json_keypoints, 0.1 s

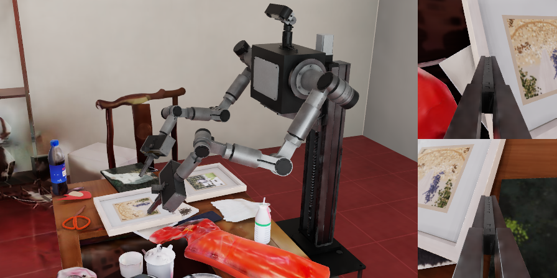R 611 -25 90, 61 43 -67, 32 -90 -29, 0. L 648 282 89, 48 -38 -79, -17 -93 34, 0. Camera 944 1676 864, -32 -88 -34, -94 34 0
{"right": {"points": [537.5, -76.3, 169.5, 607.5, -15.9, 92.4, 613.9, -33.9, 86.7]}, "left": {"points": [590.2, 327.8, 184.6, 645.9, 273.2, 92.8, 649.3, 291.7, 86.1]}}

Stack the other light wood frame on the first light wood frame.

{"right": {"points": [561.7, -63.1, 167.1, 631.6, -2.4, 90.1, 638.0, -20.4, 84.3]}, "left": {"points": [618.6, 343.5, 182.2, 675.8, 288.1, 91.9, 679.4, 306.6, 85.1]}}
